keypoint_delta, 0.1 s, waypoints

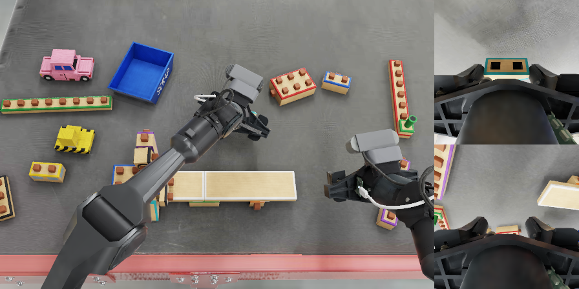R 279 705 310, -11 81 57, -98 0 -20, 56. L 77 787 488, 24 82 52, -87 -6 49, 63. Camera 840, 3 88 47, 100 -3 0

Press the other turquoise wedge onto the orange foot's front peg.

R496500491493497503502496504 L491478500541481505467484542
